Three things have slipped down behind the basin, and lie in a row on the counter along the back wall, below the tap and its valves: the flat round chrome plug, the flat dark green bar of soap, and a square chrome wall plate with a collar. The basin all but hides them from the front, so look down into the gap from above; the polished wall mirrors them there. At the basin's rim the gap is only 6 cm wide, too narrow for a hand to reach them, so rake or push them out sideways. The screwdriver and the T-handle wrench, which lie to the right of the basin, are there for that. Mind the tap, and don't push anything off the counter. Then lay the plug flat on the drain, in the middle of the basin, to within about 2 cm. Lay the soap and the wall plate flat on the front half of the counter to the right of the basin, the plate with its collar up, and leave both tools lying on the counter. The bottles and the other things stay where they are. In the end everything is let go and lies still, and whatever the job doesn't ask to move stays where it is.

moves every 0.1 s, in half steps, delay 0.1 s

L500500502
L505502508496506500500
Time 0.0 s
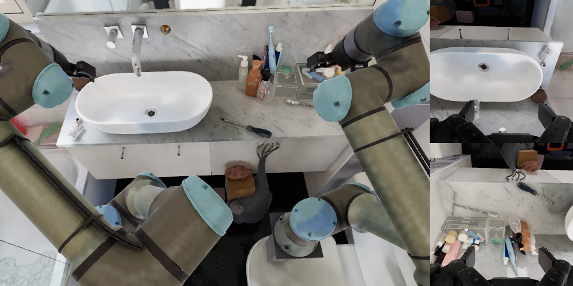C559 R575639397497586551400500495087 L394640391498587549400500496088

L509506519492512503500
L516512531486522503500
L523516542482528505500
L532522554478534506500
L543530565475538510500
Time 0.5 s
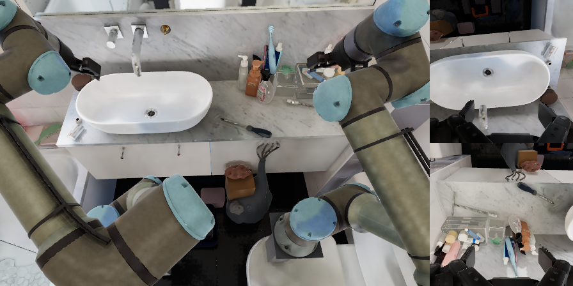C559 R575639397497586551400500495087 L398643398503592539401498513088

L555540576473544512500
L572550587471550516500
L593560596469556518500
L615572602469560522500
L639584601470562526500
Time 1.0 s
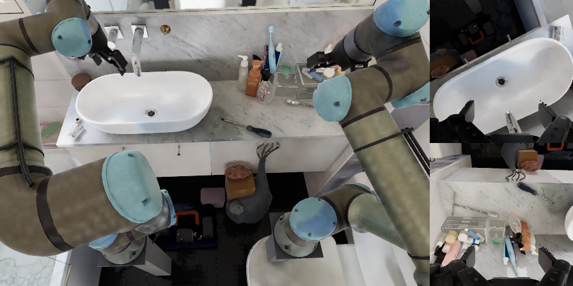C559 R575639397497586551400500495087 L416655418501599515415494552088

L665598595472566530500
L688608585474568532500
L709618570476570534500
L726626550478568536500
L738634525482570535500
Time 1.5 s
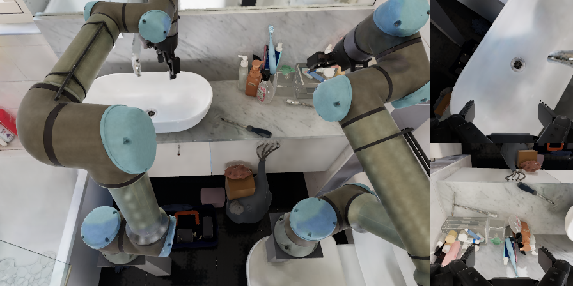C559 R575639397497586551400500495087 L460680436479598499456491589088

L743638499484568535500
L741640473488568535500
L731638452490564535500
L714634433494560532500
L693626422496554530500
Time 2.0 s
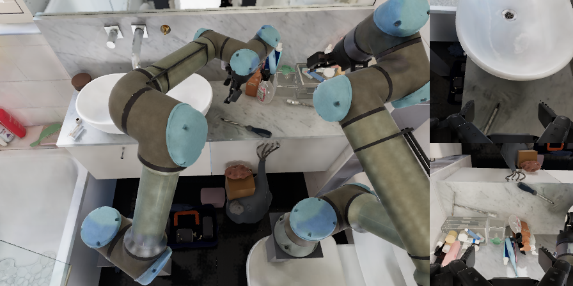C559 R575639397497586551400500495087 L513711430454588508509495599088

L669614416500548526500
L641600420500542522500
L611582428501534518500
L580562442501526514500
L548538463501516508500
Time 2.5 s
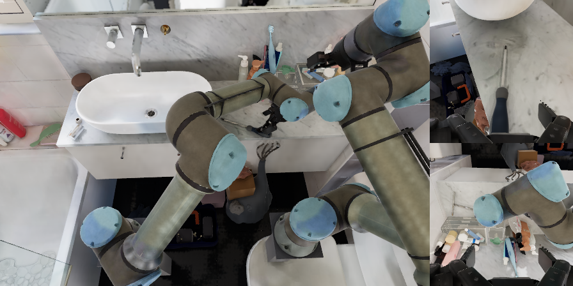C559 R575639397497586551400500495087 L544732412445580525540499592088

L521516484500506504500
L506504498
hold
hold
hold
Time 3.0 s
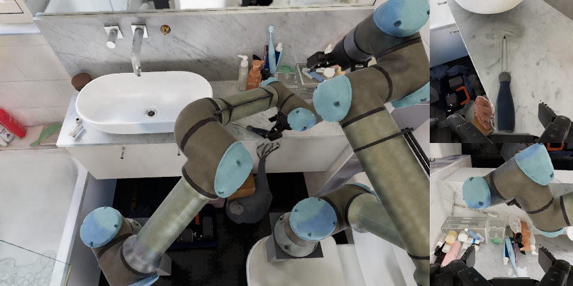C559 R575638397497586551400500495087 L547734410444579526542500591088

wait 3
R500488500 L498504500
R500476500 L498508500
R500466500 L498512500
R500466500 L498514500500502500500
R500466500 L496514500
R500466502 L496512500
R500468502 L498510500
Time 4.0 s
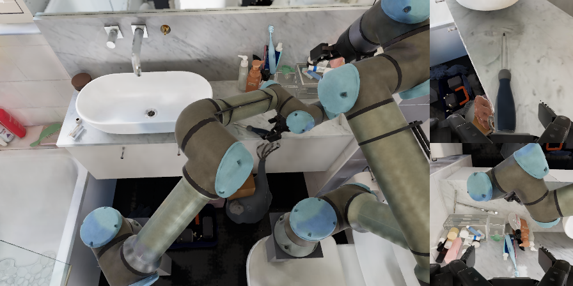C559 R575631397497586551400500495087 L546737410444579527543500590088

R500478500 L498508500
R500478500 L498510500498500500471
R500474500 L498510500498500500471
R500466500 L498512500498500500471
R500466500 L498510500500500500486
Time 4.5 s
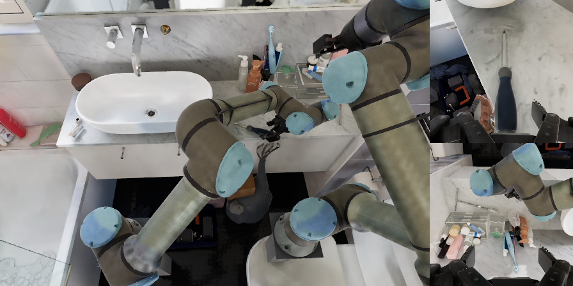C559 R576625397497586551400500495087 L546739410444579526543500590066

R500466500 L498512500
R500466502 L498514500
R500468500 L498514500
R500478502 L498508500
R500478500 L498508500
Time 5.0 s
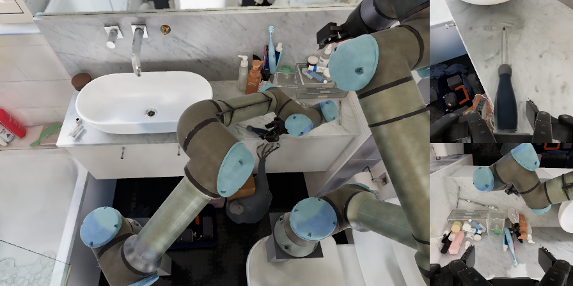C559 R576618397497586551400500495087 L546741410444579527543500590059

R500474500 L498508500
R500466500 L498510500
R500466500 L498510500
R498476500 L498508500
R500488500 L498504500500500500460
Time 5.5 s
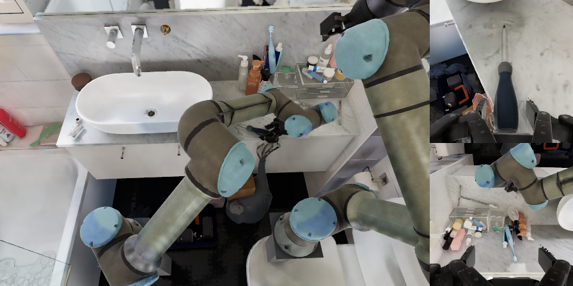C559 R576611397497586551400500495087 L546743410444579527543500590059

L498502500500500500460
L498502500500500500460
L498500500500500500460
L498500500500500500467
L500500500500500500467
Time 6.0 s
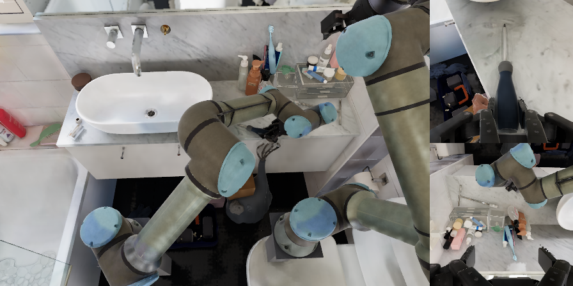C559 R575611397497586551400500495087 L546743410444579527543500590034

L500500500500500500467
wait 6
L500488500
L500476500502498498490
L502464500
L504460502502496496490
L502462500502496498490
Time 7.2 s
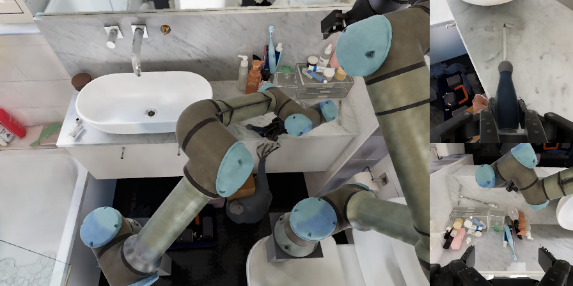C559 R576611397497586551400500495087 L546739410445579526542499591034

L502466502502496498490
L504466502506490494490
L506464502509486489490
L506462502511482487490
L506464502509484489490
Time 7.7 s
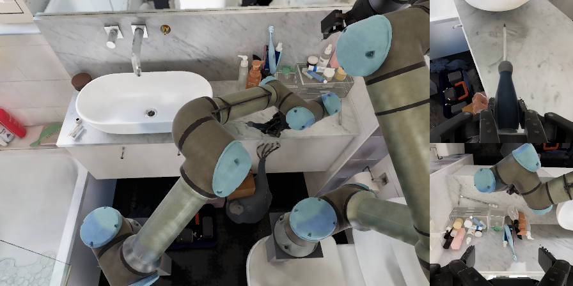C559 R576611397497586551400500495087 L547732410447581526534493594034

L506466500509482489490
L506462500511480489490
L506462500511480487490
L504468502509484489490
L506468502509484489490
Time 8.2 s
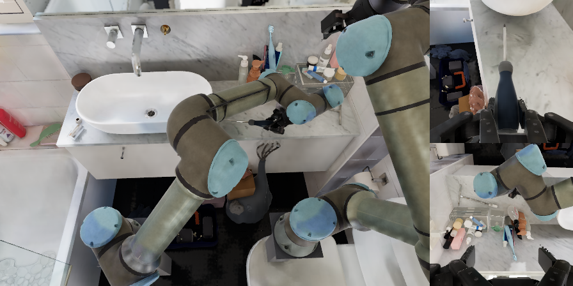C559 R576611397497586551400500495087 L548725410450583524520484597034

L506470502509482489490
L506464502509480487490
L504468502509484489490
L504468500509484489490
L506468500509484489490
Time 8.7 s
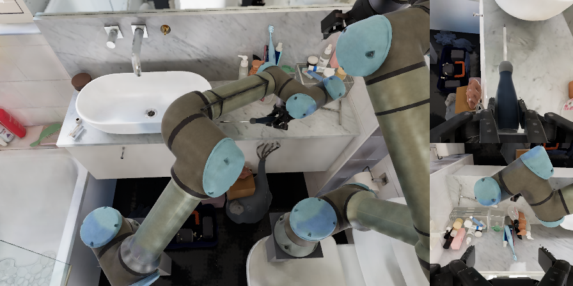C559 R576611397497586551400500495087 L549719410453585524505476597034

L506466500509482487490
L506468502509484489490
L506470502509484491490
L504474500507486491490
L504474500507488491490
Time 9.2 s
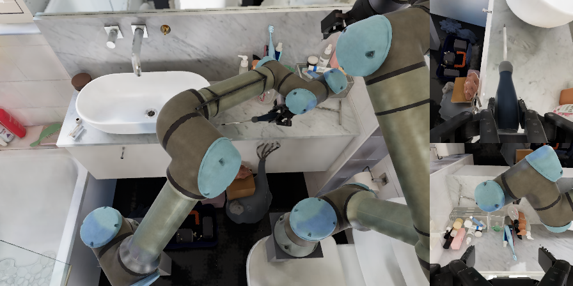C559 R576611397497586551400500495087 L550713410457587524491470595034

L504476500505490492490
L504480502506490494490
L504482500506490494490
L502482502506492496490
L502484500504494496490
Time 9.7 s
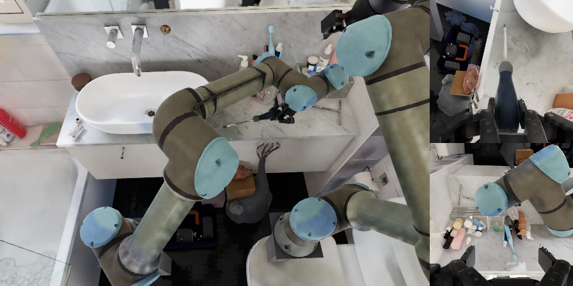C559 R576611397497586551400500495087 L551709410460588524482466592034

L502486500504494496490
L502484500504494496490
L502486502504494496490
L502488500502494496490
L502486500504494496490
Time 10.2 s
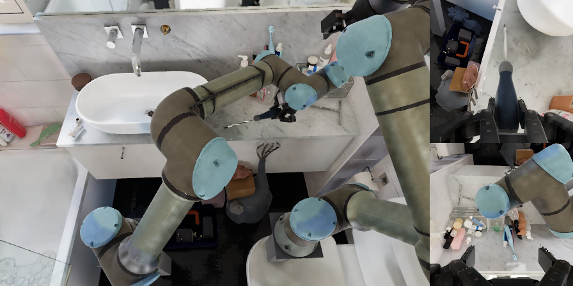C559 R576611397497586551400500495087 L551708410461589524477465591034

L502486500504496496490
L502488500
L502490500502498498490
L502490500502496498490
L502490500
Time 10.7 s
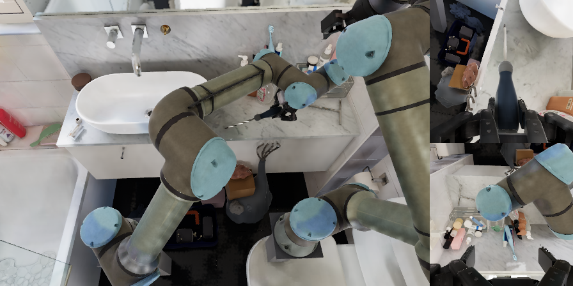C559 R576611397497586551400500495087 L551706411462589525474464589034

L502488500502496498490
L502488500502496498490
L502488500504496496490
L502490500
L502490500502496498490
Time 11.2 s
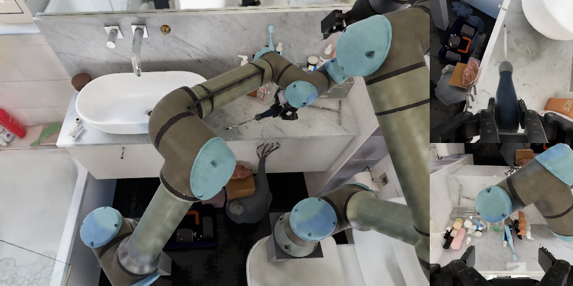C559 R576611397497586551400500495087 L551705411462589525471463588034

L502490500502496498490
L502492500
hold
hold
hold
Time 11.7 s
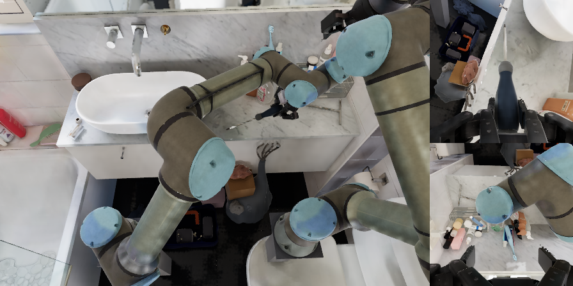C559 R576611397497586551400500495087 L552704411463589525469462587034

hold
hold
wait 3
L497500508502496498490
L486498527506486494490
L468494558513472485490
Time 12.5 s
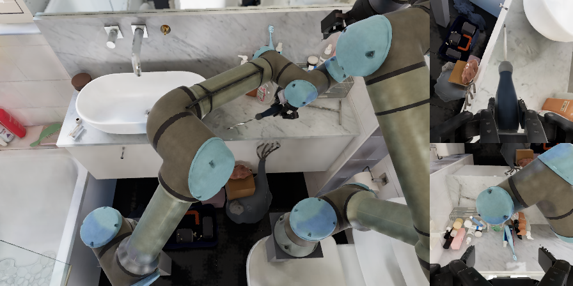C559 R576611397497586551400500495087 L551703411463590525467462586034

L448490588522458476490
L428484613528444468490
L409478629534432464490
L390472640537424459490
L370466645541420457490
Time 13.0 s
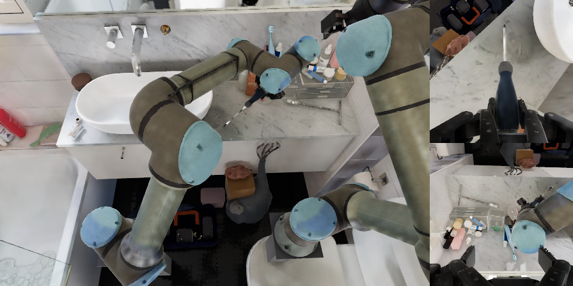C559 R576611397497586551400500495087 L534699437473591532424460551034

L352460645543416453490
L339454638543416451490
L330450624545416451490
L327448610543420453490
L330448592541424455490
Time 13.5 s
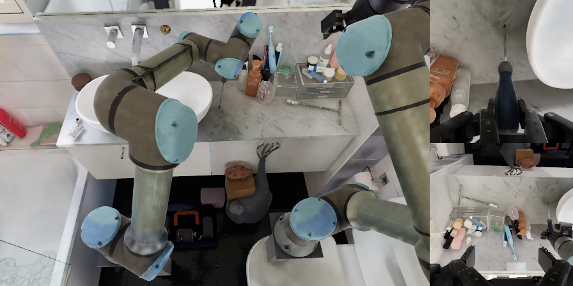C559 R576611397497586551400500495087 L498689467481586548403489480034

L339450575539432457490
L356454558536442463490
L377460543530452470490
L408470529523466478490
L443482514513478485490
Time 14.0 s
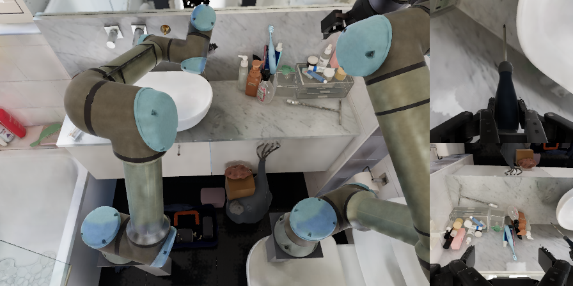C559 R576611397497586551400500495087 L466679480479576561422525442034

L474492506506492494490
L492498503
hold
hold
hold
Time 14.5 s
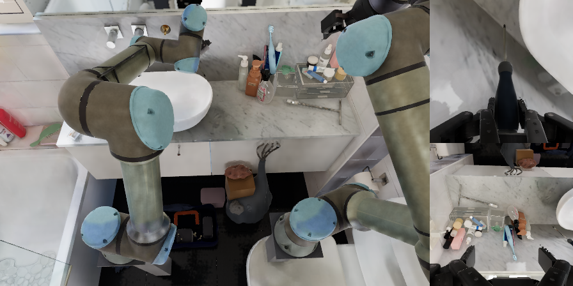C559 R576611397497586551400500495087 L463678481479576562425529440034

L491502509499508512490
L481504515496518524490
L475508520494524534490
L475510520494526534490
L477516518494526534490
L479518516494526534490
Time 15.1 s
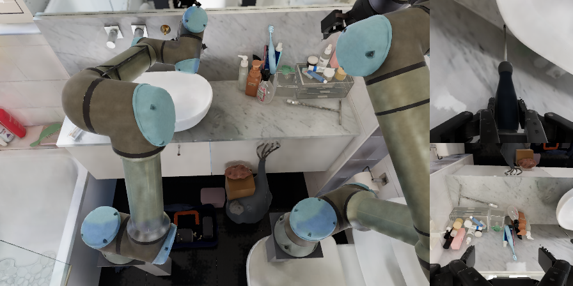C559 R576611397497586551400500495087 L459679485473572564412508454034

L479526512494524534490
L481528509494524534490
L482532505494524532490
L482532503494522530490
L486528501496518524490
